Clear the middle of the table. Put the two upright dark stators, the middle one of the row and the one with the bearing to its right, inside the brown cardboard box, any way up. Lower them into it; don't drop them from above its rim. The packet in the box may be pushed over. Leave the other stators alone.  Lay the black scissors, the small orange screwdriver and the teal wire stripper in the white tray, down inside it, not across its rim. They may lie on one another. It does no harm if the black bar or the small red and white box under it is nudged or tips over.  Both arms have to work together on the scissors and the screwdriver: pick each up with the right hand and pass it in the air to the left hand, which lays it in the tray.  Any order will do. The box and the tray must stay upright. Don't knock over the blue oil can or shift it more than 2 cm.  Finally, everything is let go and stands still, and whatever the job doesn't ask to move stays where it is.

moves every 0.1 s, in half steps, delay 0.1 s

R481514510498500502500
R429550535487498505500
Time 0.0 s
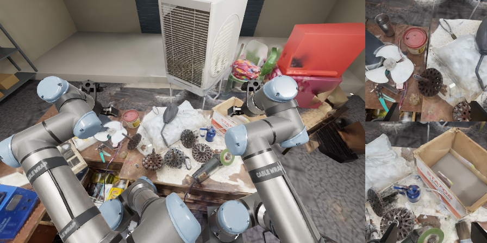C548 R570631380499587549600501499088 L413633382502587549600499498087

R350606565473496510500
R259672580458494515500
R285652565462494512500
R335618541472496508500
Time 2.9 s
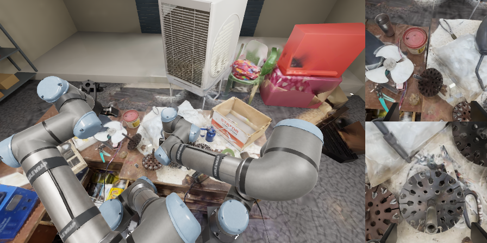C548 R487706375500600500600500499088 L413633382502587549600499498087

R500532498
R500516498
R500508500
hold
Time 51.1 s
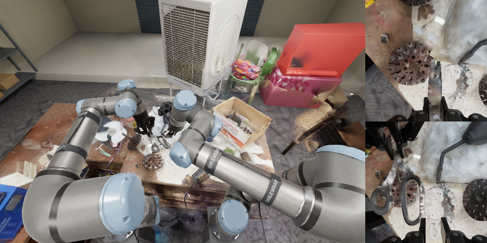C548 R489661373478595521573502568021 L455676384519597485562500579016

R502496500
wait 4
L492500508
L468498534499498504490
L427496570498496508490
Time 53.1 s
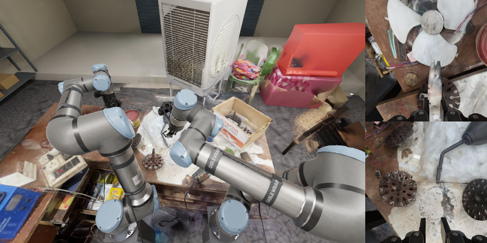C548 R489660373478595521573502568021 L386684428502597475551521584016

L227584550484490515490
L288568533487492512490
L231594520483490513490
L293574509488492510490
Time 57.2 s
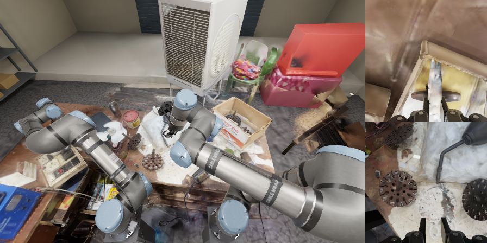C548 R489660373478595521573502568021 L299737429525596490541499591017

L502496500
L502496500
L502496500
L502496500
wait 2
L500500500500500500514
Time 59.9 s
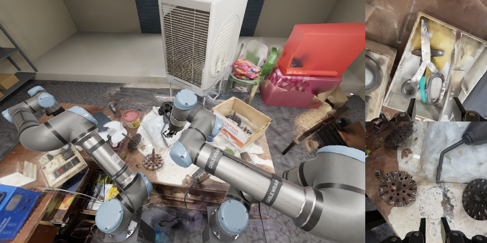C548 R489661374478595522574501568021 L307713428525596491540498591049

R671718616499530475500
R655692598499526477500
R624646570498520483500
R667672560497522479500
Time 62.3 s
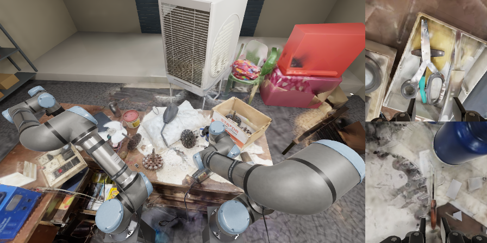C548 R554727389511598517589483543021 L307713428525596491541498591049

R508542508
R503524503
R502512500
R500506500
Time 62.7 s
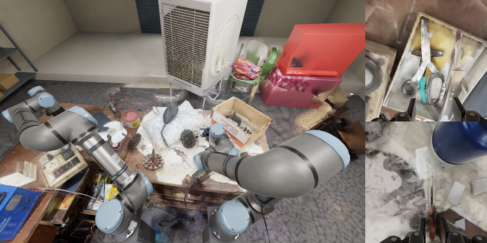C548 R555732390511598517589482543021 L307713428525596491541498591049

hold
hold
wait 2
R498502500500502500491
R500504500500502500491
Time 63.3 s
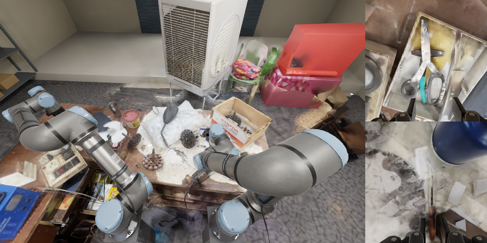C548 R555733390511598517589483543021 L307713428525596491541498591049

R500502500500502500479
R500502500500502500479
R500500500500500500485
R500500500500500500488
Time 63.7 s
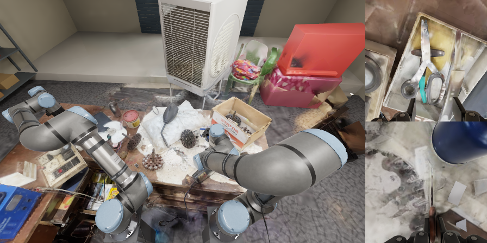C548 R555733390511598517589483542007 L307713428525596491541498591049

R500476500500500500493
R500452500500500500493
R500404500500500500493
R498364502
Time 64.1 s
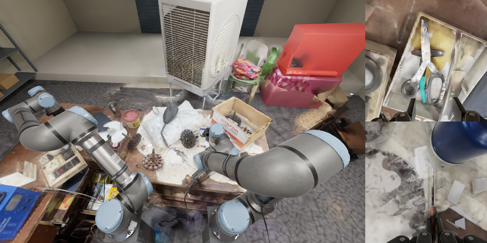C548 R555730390511598516589483542007 L307713428525596491541498591049

R498332500
R500314500
R500352498
R500394498
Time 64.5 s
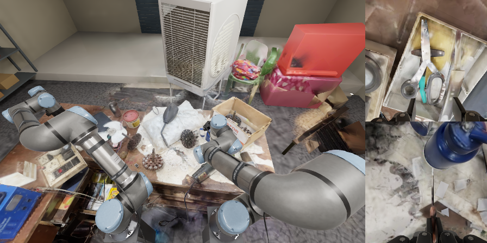C548 R555711391511598517589483542007 L307713428525596491541498591049

R500438498
R500468498
R500484500
R500490500
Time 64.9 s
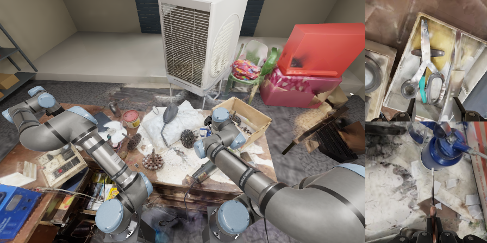C548 R555704390511598517589483542007 L307713428525596491541498591049

R500494500
R500494500
R500496500
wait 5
R466486513500494502493
R379456539500476510493
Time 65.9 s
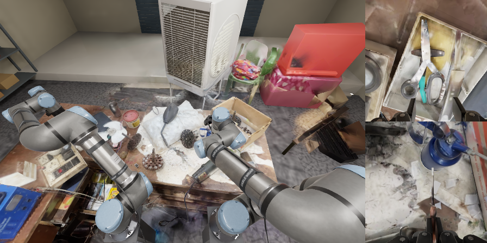C548 R555703390511598517589483542007 L307713428525596491541498591049

R255416560498454518493
R269424553498456516493
R175396545495440521493
R245420523496454518493
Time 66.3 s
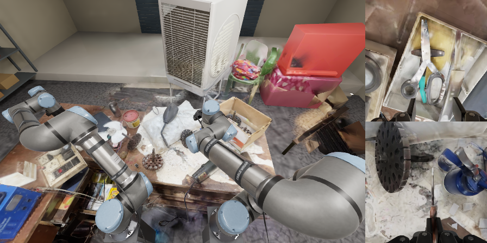C548 R531694397502598518582488556007 L307713428525596491541498591049

R179400498493442521493
R254426491495456515493
R224416468494450517493
R296438469495462513493
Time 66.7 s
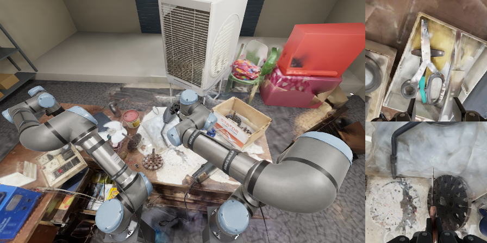C548 R497683398491598515569496572007 L307713428525596491541498591049

R319446464495466511493
R379464471496478507493
R422480481497486503493
R456490488498492502493
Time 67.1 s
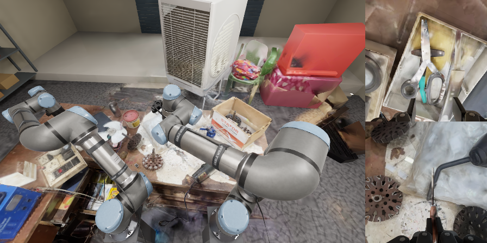C548 R477677394485598512559500581007 L307713428525596491541498591049

R477498493
R489500495
R495502497
R496504499
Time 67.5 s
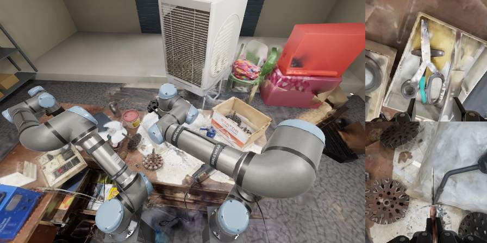C548 R475676393484598511558500581007 L307713428525596491541498591049

R498504500
R498504500
R498504500
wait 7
L526492510
L599468534500504498500
L711434563500506492500
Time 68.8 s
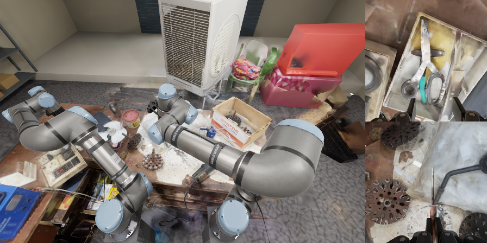C548 R474677393484598511558500582007 L308712428525596491541498591049

L700438559500506492500
L805410566499510487500
L744430546498508489500
L849406532495512487500
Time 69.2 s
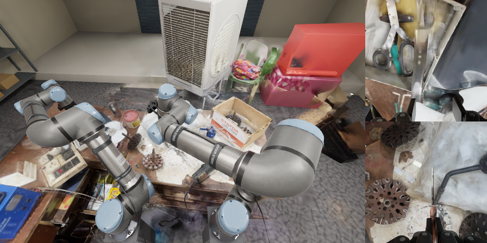C548 R474677393484598511558500582007 L337704437529595490543497590049

L777428518496510489500
L711446508498508491500
L797428480494510489500
L736446479496508491500
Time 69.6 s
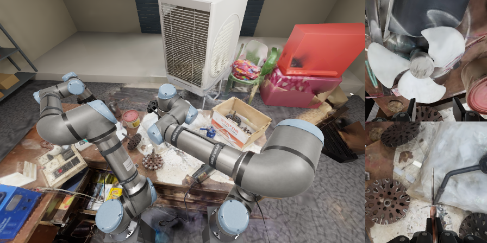C548 R474677393484598511558500582007 L369695439532594487547496588049

L852422437491512486500
L781440441492510490500
L714456449493508492500
L773446405490512490500
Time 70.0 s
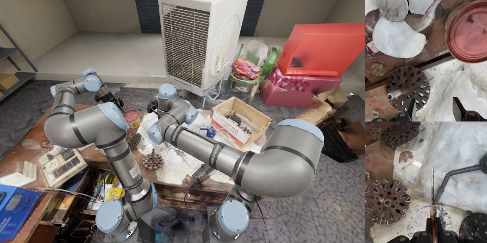C548 R474676393484598511558500582007 L404687434536592483550496586049

L710460420492508492500
L784450366488512489500
L719462389490510492500
L750460351488512491500
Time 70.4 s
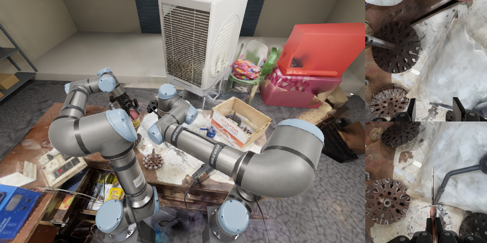C548 R474676393484598511558500582007 L433681422539590478554497584049

L684472381492508492500
L683474366489508493500
L649480383491508494500
L607486413493506496500
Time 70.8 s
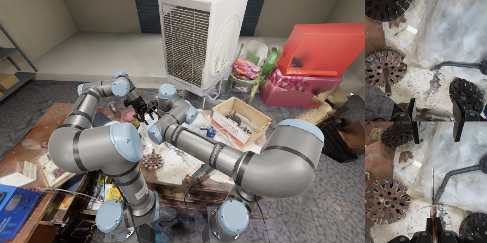C548 R474676393484598511558500582007 L457678407540587473557499582049

L568492441495504497500
L536496467
L518498482
L508500490
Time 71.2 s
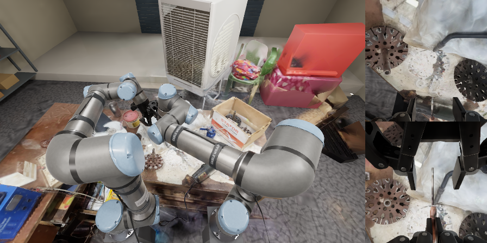C548 R474676393484598511558500582007 L464677401541586471558500581049

L505500495
L503500497
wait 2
L502504498502500502500
L500508498505500507500
L498510498506500510500
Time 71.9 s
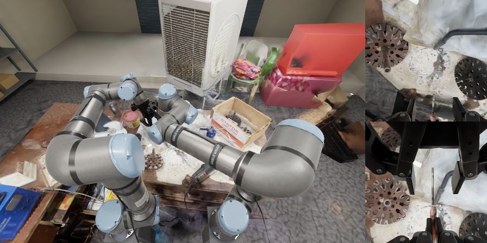C548 R474676393484598511558500582007 L465677400541587471558500581049

L498508500507500508500
L498506500505500505500
hold
hold
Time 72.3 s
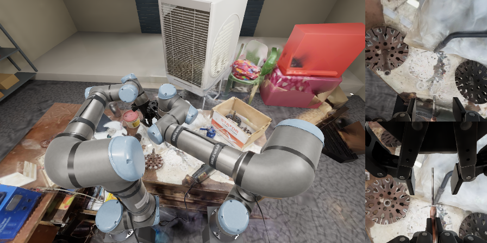C548 R474676393484598511558500582007 L465678400538588473558500581049

hold
hold
hold
hold
L500500500500500500460
